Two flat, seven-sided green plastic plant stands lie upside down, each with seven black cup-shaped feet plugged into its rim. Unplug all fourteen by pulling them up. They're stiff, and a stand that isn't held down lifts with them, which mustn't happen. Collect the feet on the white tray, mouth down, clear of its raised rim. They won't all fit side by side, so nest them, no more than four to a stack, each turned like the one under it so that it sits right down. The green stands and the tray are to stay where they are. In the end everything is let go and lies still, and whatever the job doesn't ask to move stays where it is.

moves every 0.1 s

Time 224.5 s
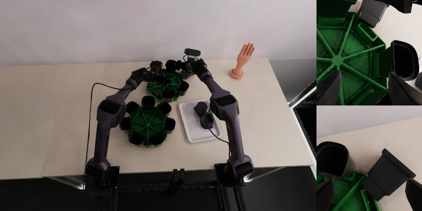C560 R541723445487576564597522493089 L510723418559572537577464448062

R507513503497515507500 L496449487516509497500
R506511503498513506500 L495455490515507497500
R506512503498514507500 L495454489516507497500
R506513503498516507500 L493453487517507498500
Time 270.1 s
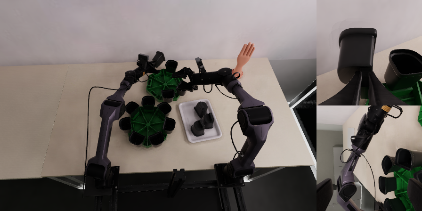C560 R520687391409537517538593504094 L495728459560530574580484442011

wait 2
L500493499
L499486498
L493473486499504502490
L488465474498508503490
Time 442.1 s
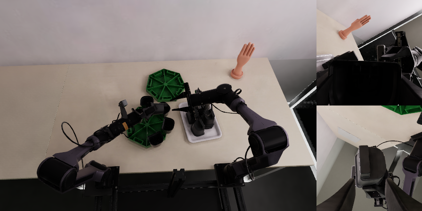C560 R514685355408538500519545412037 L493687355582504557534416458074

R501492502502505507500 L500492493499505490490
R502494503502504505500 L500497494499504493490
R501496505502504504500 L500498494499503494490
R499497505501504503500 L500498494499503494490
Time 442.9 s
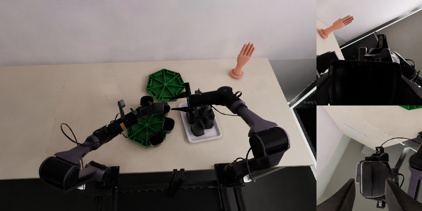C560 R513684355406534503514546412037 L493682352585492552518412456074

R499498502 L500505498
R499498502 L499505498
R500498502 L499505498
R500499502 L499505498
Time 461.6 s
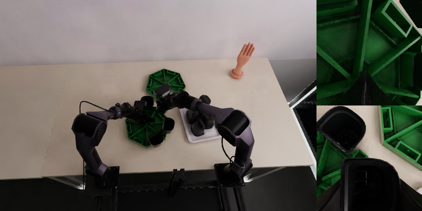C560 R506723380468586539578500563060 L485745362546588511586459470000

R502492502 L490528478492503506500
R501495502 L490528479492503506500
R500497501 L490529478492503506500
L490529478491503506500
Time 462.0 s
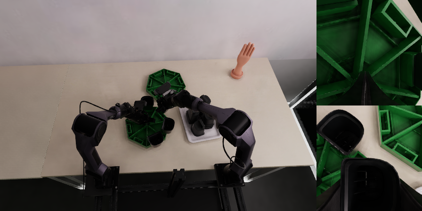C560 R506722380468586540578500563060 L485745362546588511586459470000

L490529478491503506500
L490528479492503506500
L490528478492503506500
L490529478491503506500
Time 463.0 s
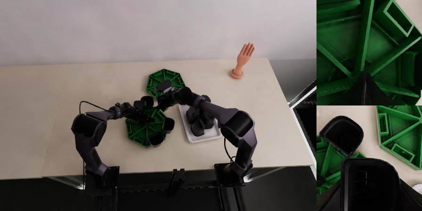C560 R507716380467587537580504560060 L485744361545589511587459471000

R507479493486510508490 L492465501501499502500
R506489492486509508490 L488459503502496503500
R504496492487508507490 L485461503502495505500
R503499492486509508490 L477466504503491507540
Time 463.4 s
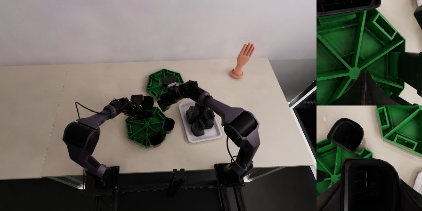C560 R509711378463589528585519550060 L482730363543589516589462474006

R501499493485509509490 L471470507504487508540
R500499495487508508490 L473478507504488507540
R499499495486509509490 L471481510506485507531
R499502494484511511490 L468482513508483507517
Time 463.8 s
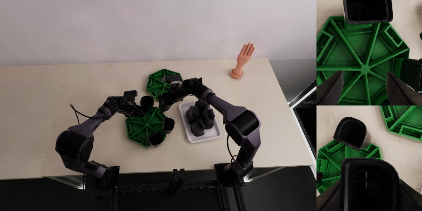C560 R509709377456588520586534539060 L474722365534590526594469486059

R498503494482512512490 L465483516510481506506
R498504494481513512490 L464485519512480505500
R497506494480513512490 L466488520513480503500
R497508494480514512490 L468490520514481501500
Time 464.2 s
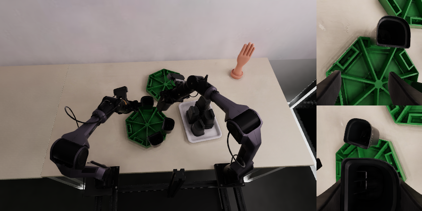C560 R508708376446583512583552520060 L464717371522587543596473504062

R497508495480514512490 L472491520515483498500
R497508495479514512490 L475491520516484497500
R497507495479514511490 L481490519517486494500
R497506495479514511490 L485490519518488492500
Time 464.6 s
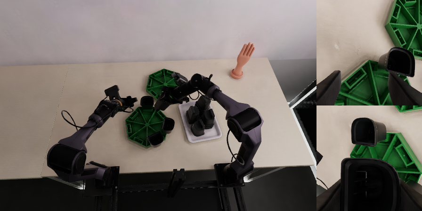C560 R507707376436576506576564497060 L457714377517577561593466517062

R497506495479514511490 L492490517519491490500
R496505495479514511490 L497490515519494488500
R496505496478514510490 L504489512518497485500
R496505496478514510490 L509488509517500484500
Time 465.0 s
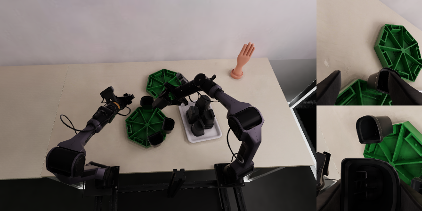C560 R506705376427569504565571473060 L456711382521561576585450517062

R497505495477514510490 L514488506515502483500
R497504495477514509490 L517487503514504481500
R497503495477514509490 L521488498512506481500
R497503495477514509490 L523488495511508481500
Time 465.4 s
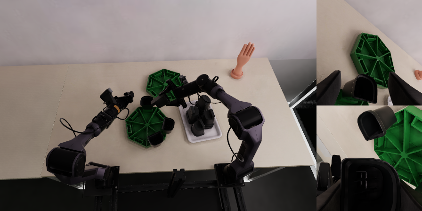C560 R505704375421561503552569450060 L461706383534543584572431506062

R497503495476513509490 L524489493509509481500
R497502495476513509490 L524489491508510481500
R497501495476513509490 L525490489507510481500
R497501495476513509490 L525489488506511481500
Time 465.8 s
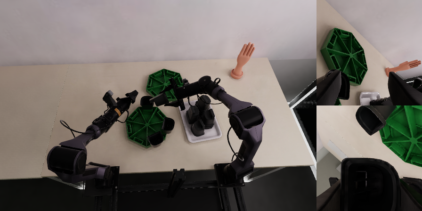C560 R504702375415553503536561429060 L468701381549525584554416493062

R498499496476512509490 L524488487505511482500
R498497496476512510490 L523487486504511482500
R498495497476511511490 L523487485504512482500
R498494498477511511490 L522488485503511482500
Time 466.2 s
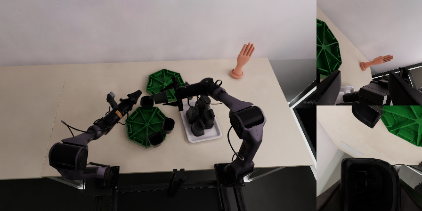C560 R504700375411545504519546413060 L475695378561509579535408484062

R499496498483507508490 L516492489502509488500
R500494499483507509490 L516492491502508488500
R500491501482508511490 L520490492502510487500
R501491501483508510490 L519493494501509489500
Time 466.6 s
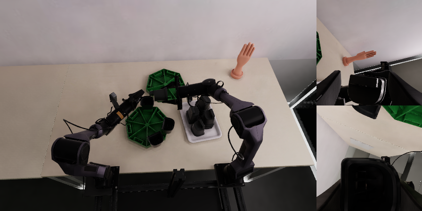C560 R504697376407537507507534406060 L480691376567498574519404480062

R501492501486506509490 L516495497501506493500
R501494500489504507490 L513496500501504496500
R501494499491503507490 L512496502501503497500
R500496498492502505490 L509497502501502498500
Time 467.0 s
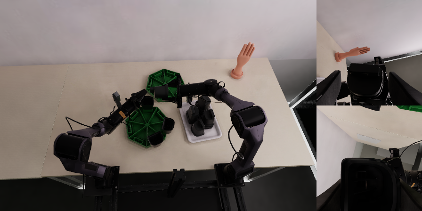C560 R504694378405531509499527404060 L483690376570495571514403479062

R500499497494501503490 L506498500
R500500496495500502490 L504499499
R500501496496500502490 L503499499
R499501496496499502490 L503500499
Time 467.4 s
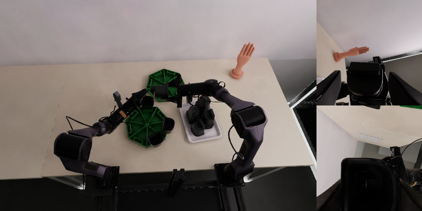C560 R504694378405530509498525403060 L484690376570494571514403479062

R499501496496499502490 L503500499
R500501496497499501490 L502500499
R500502498 L501499500
R500502499
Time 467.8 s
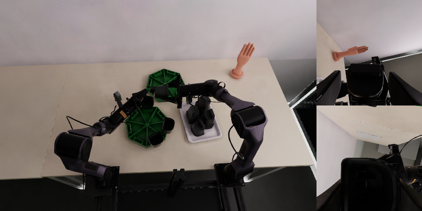C560 R504694377405529508499523403060 L485690376570494571513403478062

hold
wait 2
L503500504
L505500507499499499500
L509499511
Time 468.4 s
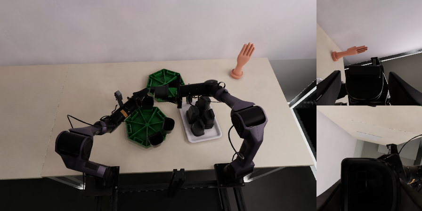C560 R504694377405529508499523403060 L486689377571493570512403478062

L511499513
L511500514
L511502514
L508503511499498501495
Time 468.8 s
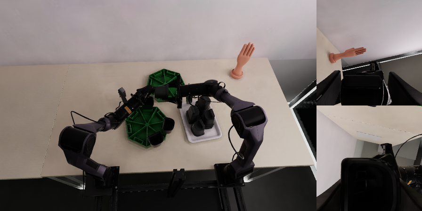C560 R504694377405529508499523403060 L490689382570492571511403478061

L505503507499498501495
L502503504499498501468
L500503502499499501470
L499503502499499501484
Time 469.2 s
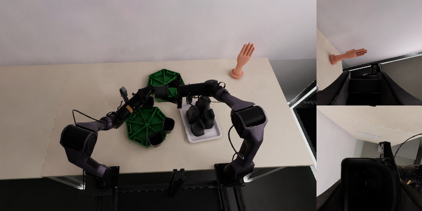C560 R504694377405529508499522403060 L491689383570492571512403478039

L499501501499499501489
L499501501499500501489
L499501501499500501489
hold
hold
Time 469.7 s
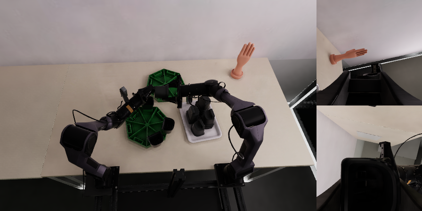C560 R504694377405529508498522402060 L491689383570493571512403479039

R500501500500500500530
R500500500500500500530
R499500500500500500521
L501497499
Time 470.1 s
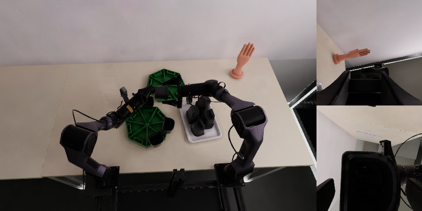C560 R504694377405529508498522402089 L491690383569495572513403481039

L501496499
L500496499
L501496499
L492495498
L484495497502500499490
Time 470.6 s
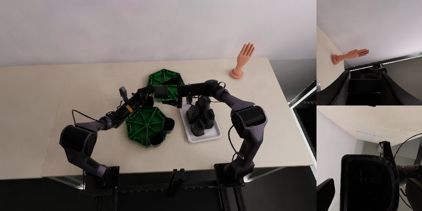C560 R504694377405529508498522402089 L490689383569494572513403479039

L471496498502501502490
L463500499501501506490
L469502498500502507490
L483504502502503512490
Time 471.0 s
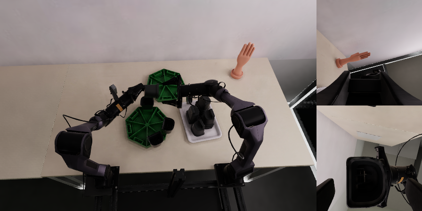C560 R504694377405529508498522402089 L479687384570495571518405476039

L494504507505503517490
R509501501 L504501514508502520490
R517503501 L508501519509501522490
R529506501498499496500 L513501521510500521490
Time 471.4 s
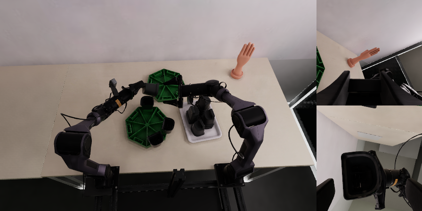C560 R507694378405529508498521402089 L479686388573502569536414465039

R539509501498498491500 L518503521510500521490
R534508500498497491500 L516505515506500516490
R532507502497498486500 L519504517507500516490
R532506506497499482500 L523502519508499517490
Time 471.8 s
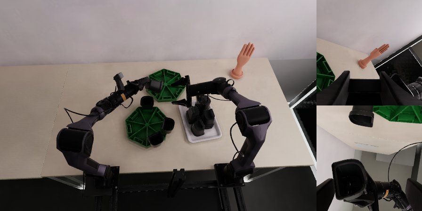C560 R517699379409540506501516401089 L485684393572508569551426455039

R536507510496501478500 L529500522510499520490
R539507513496503477500 L532499523511498520490
R540505515497506477500 L535498522510497520490
R541504517497508477500 L538499519510496520490
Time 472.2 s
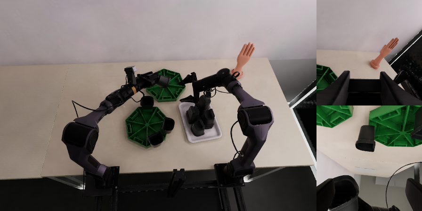C560 R527701383419559506501512401089 L495682399571513570563444446039

R530502511498506484500 L526503513505497514490
R530499513500508485500 L527505509504497514490
R532498515500509484500 L533507507503498515490
R528497514501508486500 L529507505502498513490
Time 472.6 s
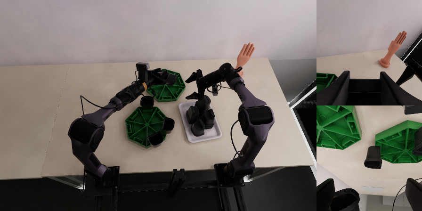C560 R537702388433574511494509401089 L507681403566519572573464443039

R530494516502509486500 L533509499501500514490
R532494518502511486500 L535511496500500515490
R530493517502511487500 L534512495499501515490
R531491519503512488500 L535515489498502515490
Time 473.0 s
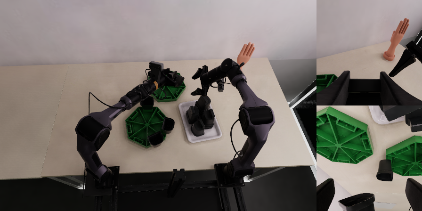C560 R544701393445582517486511402089 L518682402564527572577477440039

R531489520504512488500 L535517485496503514490
R529489520505512488500 L534518483497504515490
R528486521506513489500 L534519479496506514490
R526484523507514490500 L533520476495507514490
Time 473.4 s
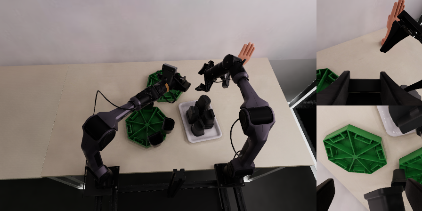C560 R552697398457586526475517405089 L529686396563537568576489436039

R524482524507514491500 L531520475494508513490
R508478524509511495500 L531520471493509512490
R492476522509509499500 L531521467493510512490
R484477520509506502500 L529520468494510511490
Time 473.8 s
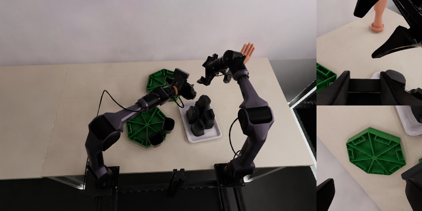C560 R554692405464586536466524409089 L537689389564547561571495430039

R473482512507501505500 L527519467494510510490
R466488505505497507500 L526518466494511510490
R460491500504494509500 L526518464493511510490
R470493500503495507500 L518514474494508507490
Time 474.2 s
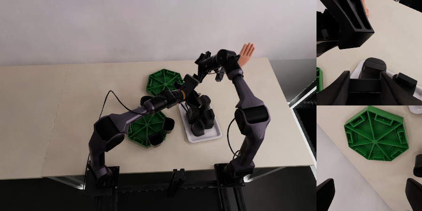C560 R542688406456581539465525410089 L546694378565557550562499421039

R470493498503494508500 L517514473495508506490
R466492496503492509500 L517514470495509506490
R460491494503491511500 L521515464494511507490
R470494495502493508500 L516513471495509506490
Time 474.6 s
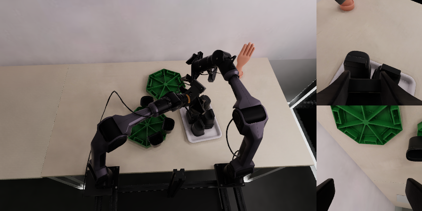C560 R531686404445575536469522407089 L551696370566562542554500416039

R472494495502494507500 L514512473495508505490
R473494495502495507500 L512512475496508505490
R474493495503495507500 L512511475496508505490
R476493496502495506500 L511511476496508504490
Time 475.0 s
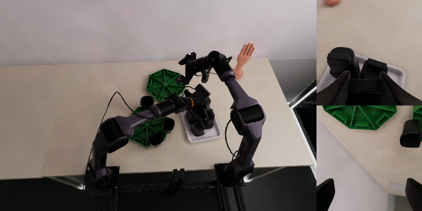C560 R522684402437570533473519406089 L554698364566566536547501412039

R481495496502496505500 L509510479496506504490
R487496498502498504500 L507509483496504503490
R490494501503499503500 L506509485496504502490
R492494502503500502500 L505509487497503502490
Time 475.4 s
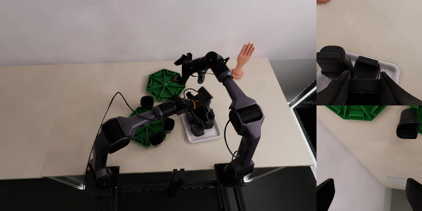C560 R517683401433567531475518405089 L556699360566568532543501410039

R493493503503500502500 L505509488497503502490
R493492504503501502500 L505510487497503502490
R493491504503501502500 L505510487497503503490
R493490504503502502500 L504509488497503502490
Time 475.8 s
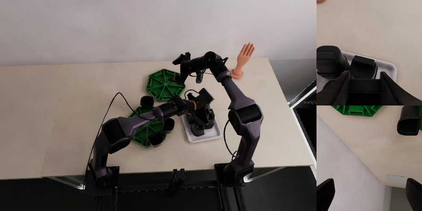C560 R515682401432566531475519405089 L557700358567568530541501409039

R495492504502501501500 L504509489497502502490
R497494504 L503508491497502502490
R499496503 L502507492497501502490
R501497502 L502507493497501502490
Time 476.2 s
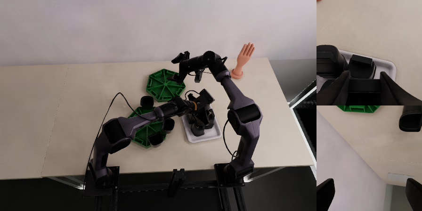C560 R514681401431565532474519405089 L557700358566569529540501408039

R501497501 L502506493497501501490
R500498501 L502506493497501501490
L502505494
L501504495
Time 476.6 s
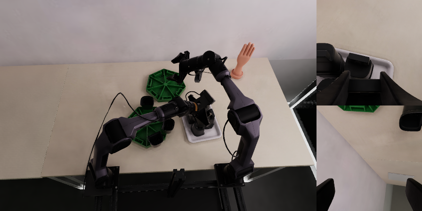C560 R514680401431565532474519405089 L558701356566570527539499408039

L500502498
hold
hold
hold
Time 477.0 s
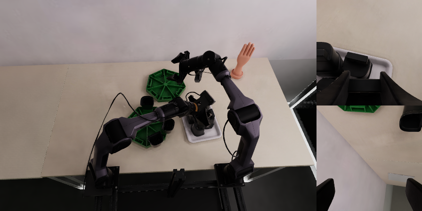C560 R514680401431565533474520406089 L558702356566570527539499408039

hold
L500503500
L500507500
L500516500
L500526500
L500533501
L501537501
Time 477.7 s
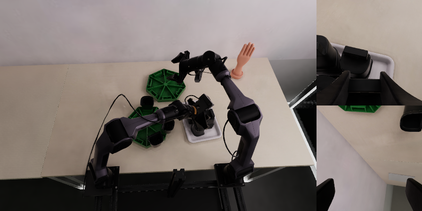C560 R514680402431565533474520406089 L558709355566571526539499408039

L501534501
L500530502
L500519502
L500516502
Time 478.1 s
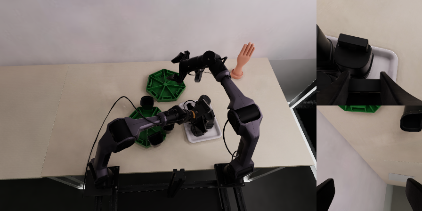C560 R514680402431565533474520406089 L558718355566571526538498408039

L500514503
L500515503
L499514502
L499512502
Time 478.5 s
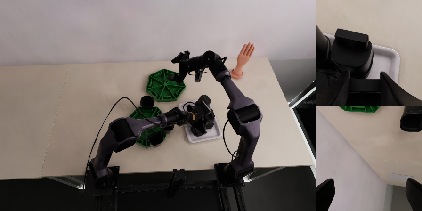C560 R514680402431565533474520406089 L558722355566570526538498408039

L499511503
L498509503
L498509502
L498510502
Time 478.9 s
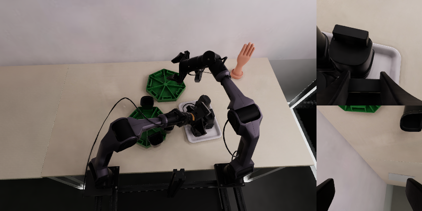C560 R514680402431565533474520406089 L558724355566570526538498408039

L498508503
L498506503
L498504503
L498503502
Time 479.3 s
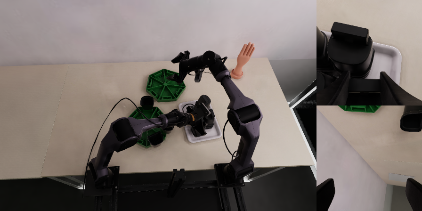C560 R514680402431565533474520406089 L558725355566570526538498408039

L498503503
L498503502
L499502501
hold
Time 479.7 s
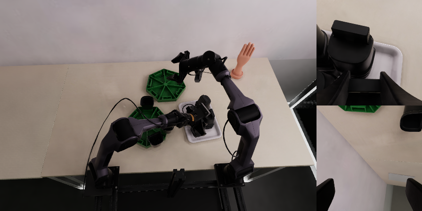C560 R514680402431565533474520406089 L558726355566570527538499408039

hold
hold
R496505500499499500500 L499500500500500500518
R491510499498497500500 L499500500500500500518
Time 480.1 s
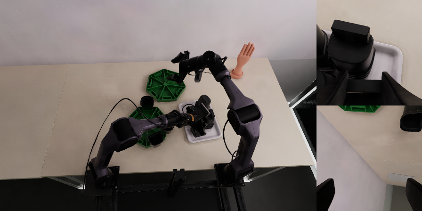C560 R514680401431565533474520406089 L558726355566570527538499408050

R484518497495493502500 L497492499500500500512
R480524494492489504500 L494484498
R479525492491487506500 L490471496
R481522489491487506500 L486461495
